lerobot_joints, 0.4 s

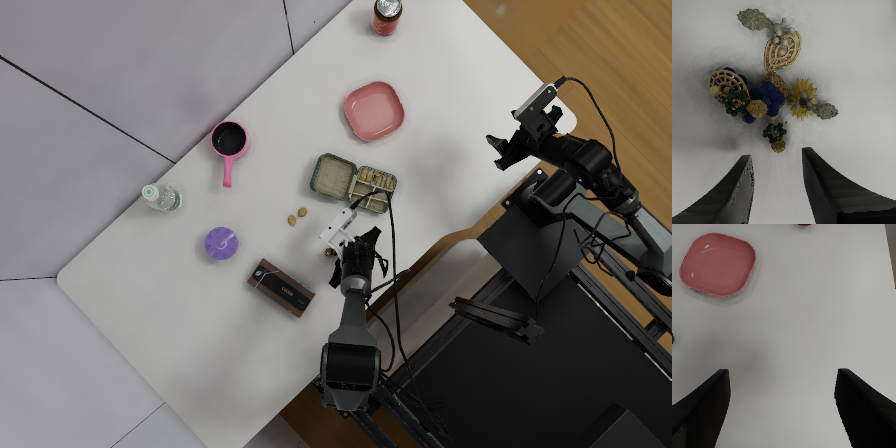R joints 0 30 -32 0 55 1, 172 -305 230, 63 0 -78, -1 -100 -1, 68. L joints -48 104 -49 2 40 -57, 191 93 38, 0 0 -100, 12 -99 0, 34. Camera 216 134 1436, 4 -5 -100, -69 -72 0
{"right_j1.pos": 0.3, "right_j2.pos": 30.4, "right_j3.pos": -31.6, "right_j4.pos": -0.4, "right_j5.pos": 54.9, "right_j6.pos": 0.5, "right_grip.pos": 64, "left_j1.pos": -48.1, "left_j2.pos": 103.5, "left_j3.pos": -48.8, "left_j4.pos": 2.3, "left_j5.pos": 40.0, "left_j6.pos": -57.0, "left_grip.pos": 32}

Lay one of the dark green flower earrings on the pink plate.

{"right_j1.pos": 0.4, "right_j2.pos": 30.4, "right_j3.pos": -31.6, "right_j4.pos": -0.5, "right_j5.pos": 54.9, "right_j6.pos": 0.7, "right_grip.pos": 65, "left_j1.pos": -47.3, "left_j2.pos": 99.4, "left_j3.pos": -51.4, "left_j4.pos": 1.5, "left_j5.pos": 45.9, "left_j6.pos": -61.0, "left_grip.pos": 32}
